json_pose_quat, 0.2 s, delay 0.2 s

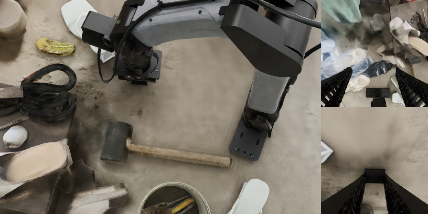R 297 -213 13, 0 -1 -100, -95 -31 0, 39. L 268 273 313, 48 0 -88, 1 -100 1, 94. Camera 148 27 761, 9 -24 -97, -92 -40 1
{"right": {"position": [0.297, -0.213, 0.013], "rotation": [0.003, 0.808, -0.589, 0.002], "gripper": 0.039}, "left": {"position": [0.268, 0.273, 0.313], "rotation": [0.002, 0.969, 0.008, 0.247], "gripper": 0.094}}

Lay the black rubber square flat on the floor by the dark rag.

{"right": {"position": [0.294, -0.219, 0.033], "rotation": [0.003, 0.822, -0.569, 0.001], "gripper": 0.000}}
